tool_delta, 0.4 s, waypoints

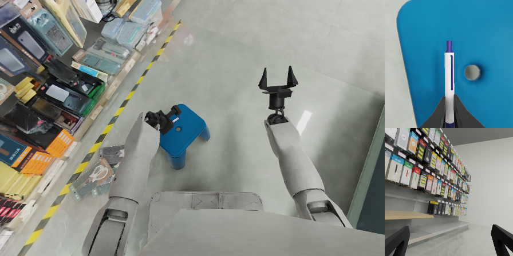R 338 630 474, -7 -54 84, 99 -14 -1, 89. L -118 903 353, 27 91 31, 60 9 -80, 9. Base. Camera 1156, 0 94 34, 100 0 0

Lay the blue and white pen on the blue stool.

R500500500500500500500 L513498521494496498493 B500500500
